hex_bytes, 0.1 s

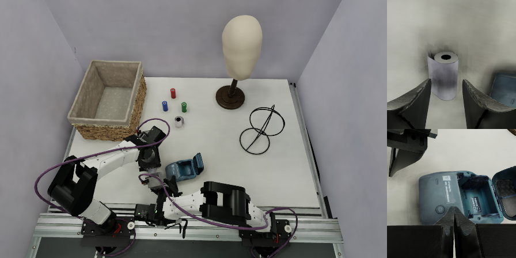R -82 933 320, 5 20 98, 89 -45 5, 0. L -179 958 374, -7 96 28, 98 1 22, 38. Camera 991, 0 86 51, 100 0 0

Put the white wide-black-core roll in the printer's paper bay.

800800800800800800FFF8038027FA800800800964
